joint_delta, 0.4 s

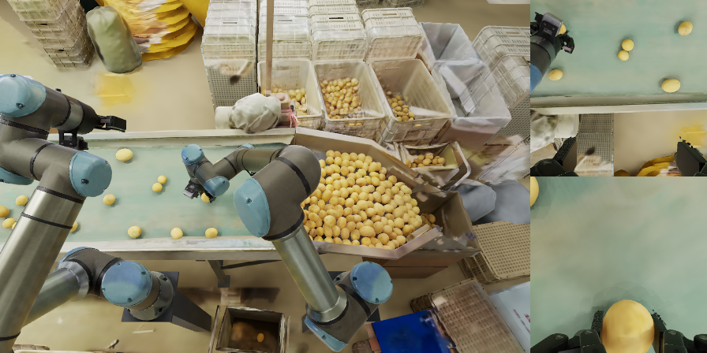R joints 132 -47 91 -134 -90 72, 410 201 21, -1 1 -100, 50 86 0, 44. L joints 72 -127 112 -105 -81 -14, 374 399 508, 51 0 -86, 2 100 1, 88. Camera -177 -37 1145, 52 -1 -85, 0 -100 1

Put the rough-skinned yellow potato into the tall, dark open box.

R500473494532500500460
